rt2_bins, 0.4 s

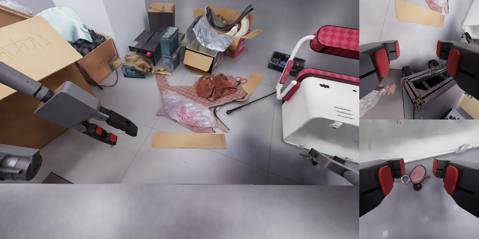R 506 -882 46, 58 -41 -70, -57 -82 0, 86. L 462 241 374, 0 -55 -84, 1 -84 55, 106. Base. Camera 139 0 967, 57 0 -82, 0 -100 0

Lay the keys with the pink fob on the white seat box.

0 127 129 122 128 128 131 58 128 128 128 128 128 128 0 128 128 128
